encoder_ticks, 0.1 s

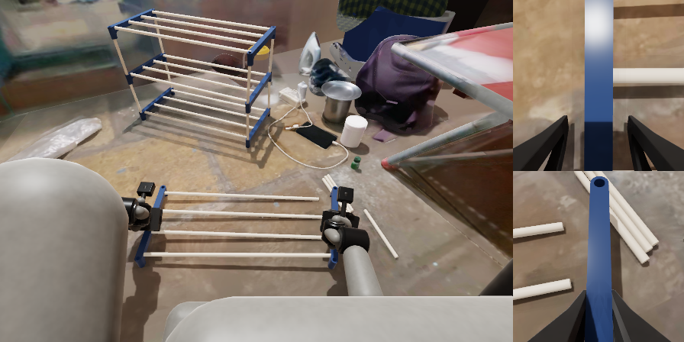R joints 22 -6 3 -98 -5 31 7, 526 -199 55, 72 -16 -67, -22 -98 -1, 19. L joints -10 30 -7 -63 21 37 -11, 523 396 35, 45 4 -89, -2 -100 -5, 49. Torso joints 11. Base. Camera 65 60 747, 69 -1 -72, 0 -100 1
2295,1982,2078,928,1992,2396,2129,19,1934,2388,1970,1327,2287,2469,1927,49,11,0,0,2048

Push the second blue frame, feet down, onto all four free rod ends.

2295,1982,2078,928,1992,2396,2129,0,1931,2383,1970,1336,2282,2465,1924,50,11,0,0,2048
